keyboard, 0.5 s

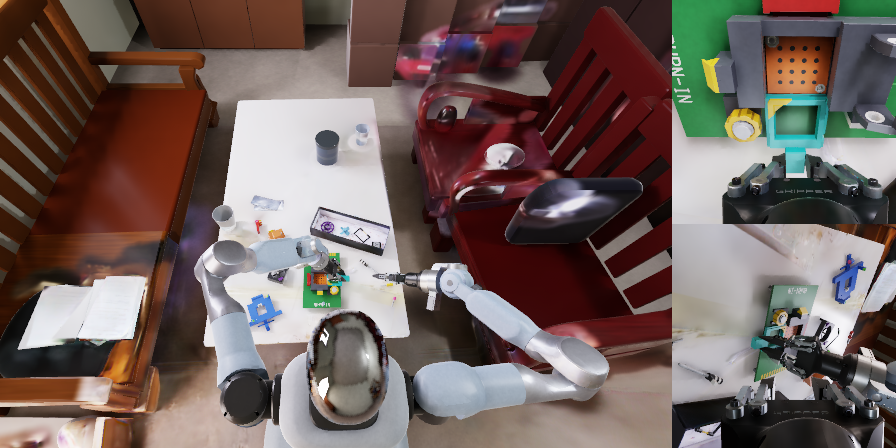R 177 1171 516, -72 61 34, -69 -69 -23, 40. L 61 1347 585, 51 86 1, -2 0 100, 22. Camera 1383, 2 85 53, 100 -2 0

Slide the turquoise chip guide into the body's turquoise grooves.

L> a9 x22
